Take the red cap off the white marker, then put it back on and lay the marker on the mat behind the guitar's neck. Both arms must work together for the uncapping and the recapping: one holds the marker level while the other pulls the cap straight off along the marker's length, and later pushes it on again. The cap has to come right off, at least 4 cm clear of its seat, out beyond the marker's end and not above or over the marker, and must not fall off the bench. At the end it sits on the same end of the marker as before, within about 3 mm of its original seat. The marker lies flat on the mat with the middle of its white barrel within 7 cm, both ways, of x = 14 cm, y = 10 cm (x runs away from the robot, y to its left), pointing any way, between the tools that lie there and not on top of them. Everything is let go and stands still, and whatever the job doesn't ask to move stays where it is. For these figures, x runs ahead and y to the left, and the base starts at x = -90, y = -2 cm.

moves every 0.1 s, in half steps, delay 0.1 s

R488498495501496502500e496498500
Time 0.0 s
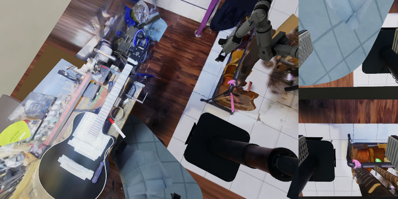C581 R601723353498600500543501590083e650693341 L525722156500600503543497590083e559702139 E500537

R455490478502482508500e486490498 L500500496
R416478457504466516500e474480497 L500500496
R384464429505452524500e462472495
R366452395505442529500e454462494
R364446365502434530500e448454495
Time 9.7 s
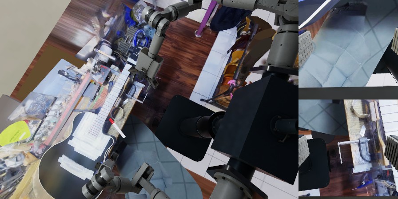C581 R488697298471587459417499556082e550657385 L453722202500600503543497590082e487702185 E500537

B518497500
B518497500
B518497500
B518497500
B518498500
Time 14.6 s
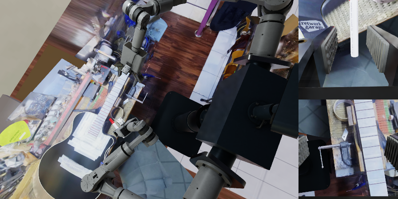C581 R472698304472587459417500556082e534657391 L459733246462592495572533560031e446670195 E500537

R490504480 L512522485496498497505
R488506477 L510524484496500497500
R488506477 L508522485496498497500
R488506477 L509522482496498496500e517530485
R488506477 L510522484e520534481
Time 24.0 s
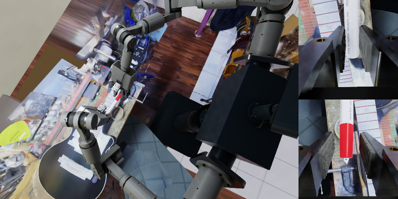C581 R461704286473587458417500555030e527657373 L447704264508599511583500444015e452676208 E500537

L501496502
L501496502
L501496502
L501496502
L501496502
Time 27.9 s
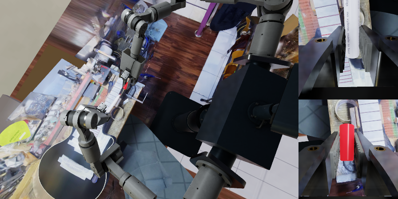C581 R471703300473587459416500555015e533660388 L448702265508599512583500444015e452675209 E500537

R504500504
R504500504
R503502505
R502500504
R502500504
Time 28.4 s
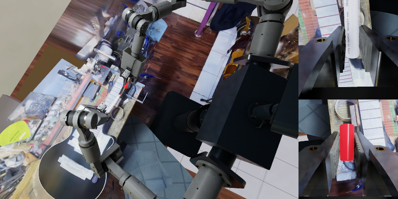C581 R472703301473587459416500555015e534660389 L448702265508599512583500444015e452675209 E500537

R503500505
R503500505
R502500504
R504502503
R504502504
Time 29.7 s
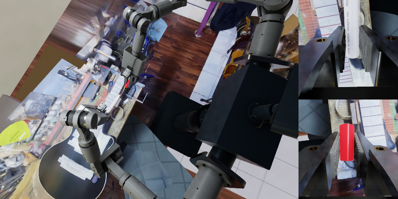C581 R472703301473587458417501555015e535660390 L448702265508599512583500444015e452675209 E500537

R486498476
R488500481
R487500479
R487500478
R486500476
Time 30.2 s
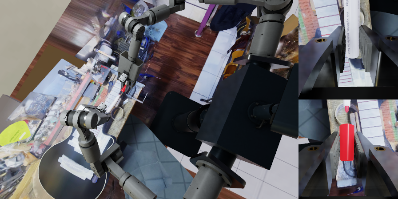C581 R468703296473587458417501555015e532659384 L448702265508599512583500444015e452675209 E500537

R490500485
R491500482
R487500478
R493498486
R492500488
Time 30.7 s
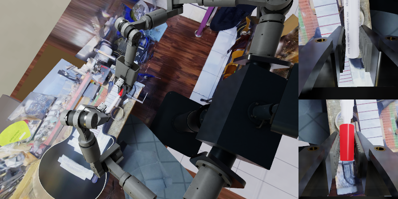C581 R465703291473587458417501555015e529658379 L448703265508599511583500444015e452675209 E500537

R490500485
R489498483
R488500481
R488498481
R488498481
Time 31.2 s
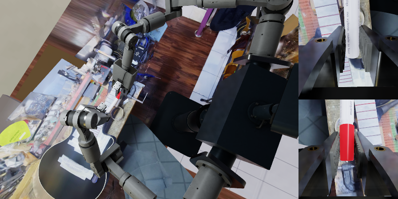C581 R462703287473587458417501555015e528657375 L448702265508599511583500444015e452675209 E500537

R489496483
R491494482
R494496487
R495496489
R494496487 L502500504
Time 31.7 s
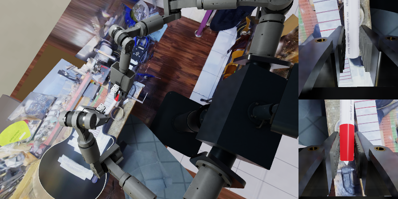C581 R460704284474587459416501555015e526656371 L447703264508599510584499445015e452675209 E500537

R494494487 L504500503
R497496495 L504500504
R501500502 L503500505
L503500505
R501498502 L503500505
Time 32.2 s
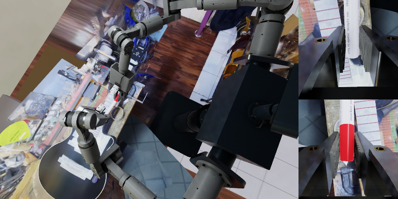C581 R460704284474588460416500555015e526655370 L447703263508599510584499446015e452675209 E500537

R504498503 L504500504
R502500504 L504500503
R502500504
R502500504
R502500504
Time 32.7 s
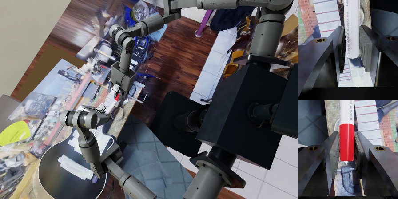C581 R461704285473587459416500555015e527656372 L447703264508599510584499445015e452675209 E500537

R501500502
R501500502
R502500504
hold
R501500502
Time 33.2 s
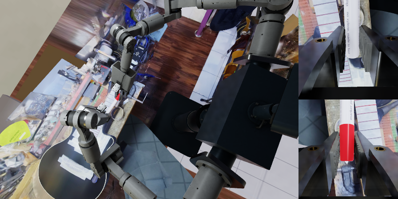C581 R461704285473587459417500555015e527657372 L448703265508599511583499445015e452675209 E500537

R502500504
R502500504
R502500504
R502500504
R502502504
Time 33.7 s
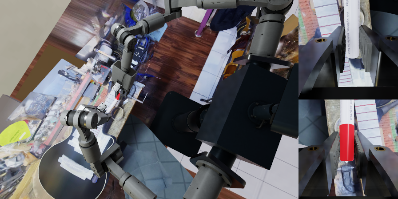C581 R462704286473587459417500555015e527657373 L448703265508599511583500444015e452675209 E500537

R501500502
hold
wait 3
R500500500501498502521
R500500500500498500521
R500500500500500500519
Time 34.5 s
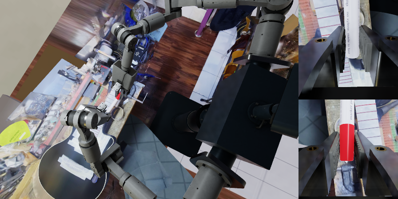C581 R462703286473587458416500555023e528657374 L448703265508599512583500444015e452675209 E500537

R500500500500502500506
hold
hold
hold
R507480510
R515458521
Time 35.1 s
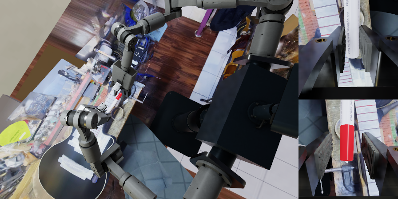C581 R462703287473587458416500555034e528656375 L448703265508599511583500444015e452675209 E500537

R518438531
R521424537
R519424538
R518428536
R510458520
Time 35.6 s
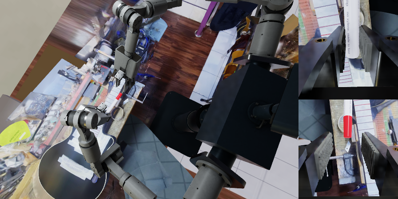C581 R468686295473587459417501555034e527649382 L448703265508599511583500444015e452675209 E500537

R500488504
hold
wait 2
L498502505e500500500
L491508518501502497490e499496503
L480518532502502495490e496492506
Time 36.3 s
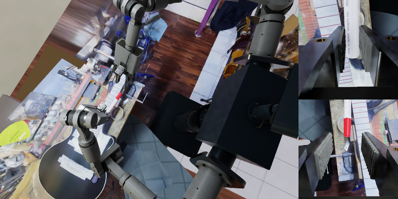C581 R469681297472587458417500555034e527646383 L448703266509599512583499444015e452674209 E500537

L470528544502500495490e496488511
L459536547500500496490e496482513
L445544547e495478516
L435550544e495478516
L430554535e495478516
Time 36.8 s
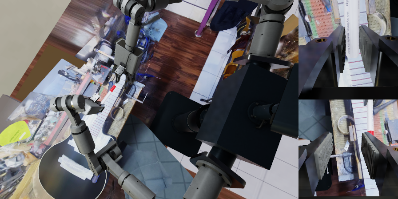C581 R469681297472587458417500555034e527646383 L436713279513598513582497443015e451671212 E500537

L427554523499498503490e496480515
L428550512500496504490e497484513
L436542503498498505490e496484511
L450532498e498486510
L470518497499500503490e499492507
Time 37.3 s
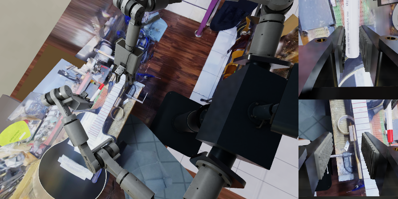C581 R469681297472587458417500555034e527646383 L417726283509599512583499444015e450666216 E500537

L491506500e500498500
hold
hold
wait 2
L498512501
L499524503
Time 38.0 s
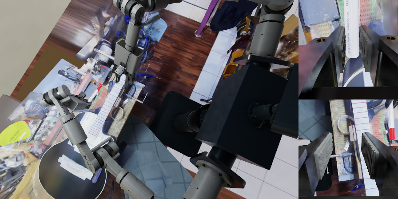C581 R469681297472587458417500555034e527646383 L415728283508599512583500445015e450665216 E500537

L499526503
L499526503502502499490
L500526500
L499528498
L500530500
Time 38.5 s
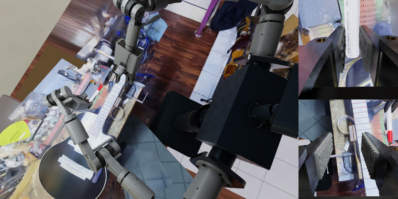C581 R469681297472587458417500555034e527646383 L414734284508599513583500444015e451667216 E500537

L502528499
L502528499
L502526499
L502524499
L500516500
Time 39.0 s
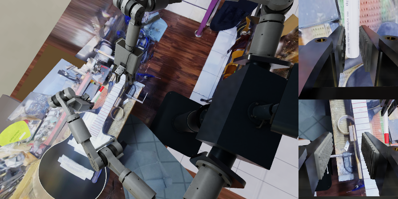C581 R469681297472587458417500555034e527646383 L414742284508599513583500444015e452669217 E500537

L499514498
L499516498
L502516499
L500516500
L500514500
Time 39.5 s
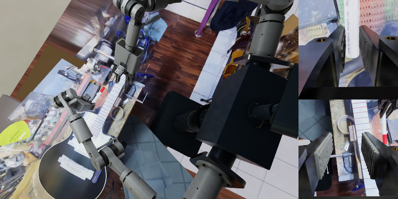C581 R469681297472587458417500555034e527646383 L414746284508599513583500444015e453671217 E500537

L502512499
L502512499
L500512500
L500510500
L500508500
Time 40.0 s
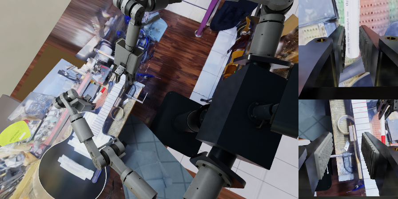C581 R469681297472587458417500555034e527646383 L414749284509599513583500444015e454672217 E500537

L500506500
L502506499
L502506499
L500506500
L500506500
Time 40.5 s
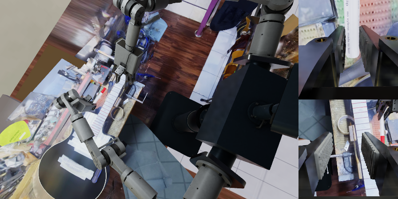C581 R469681297472587458417500555034e527646383 L414751284509599513583500444015e455672217 E500537

L500506500
L500504500
L500504500
L500506500
L500506500
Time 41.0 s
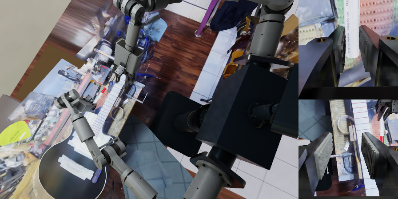C581 R469681297472587458417500555034e527646383 L414752284509599513583500444015e455672218 E500537

L500504500
L500504500
L502506499
L502504499
hold
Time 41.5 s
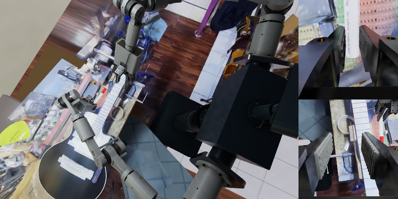C581 R469681297472587458417500555034e527646383 L414753284509599513583500444015e455672218 E500537

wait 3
L500500500500500500514
L500500500500500500514
L500500500500500500513
L499500498500500500505
hold
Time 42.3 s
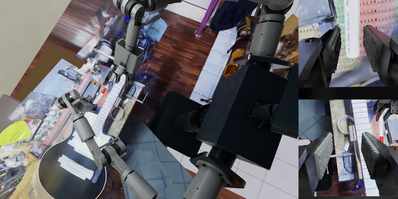C581 R469681297472587458417500555034e527646383 L414753284509599513583500444026e455672218 E500537

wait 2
L498488501
L496476502
L496458502
L498444501
L498424501
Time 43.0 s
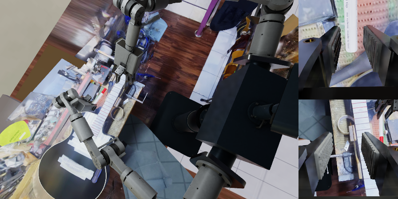C581 R469681297472587458417500555034e527646383 L414747283509599512583500444026e454670218 E500537

L498408501
L495404503
L495406503
L497416504
L499426503
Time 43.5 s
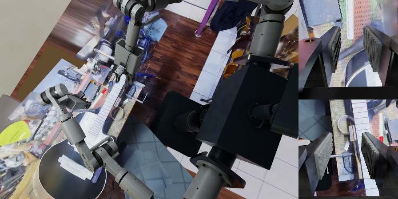C581 R469681297472587458417500555034e527646383 L414724284509599512583500444026e449662217 E500537

L498458501
L496490502
hold
hold
hold
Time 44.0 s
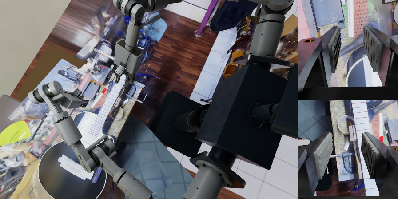C581 R469681297472587458417500555034e527646383 L414716284508599512583500444026e448658218 E500537

hold
hold
hold
hold
hold
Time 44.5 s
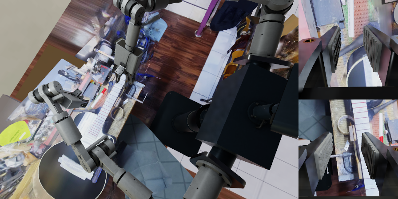C581 R469681297472587458417500555034e527646383 L414716284508599512583500444026e448658218 E500537

hold
hold
hold
hold
hold
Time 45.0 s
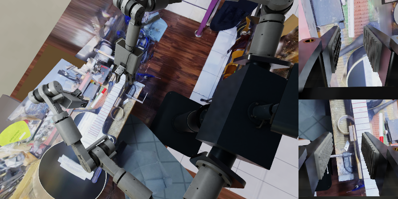C581 R469681297472587458417500555034e527646383 L414716284508599512583500444026e448658218 E500537

done
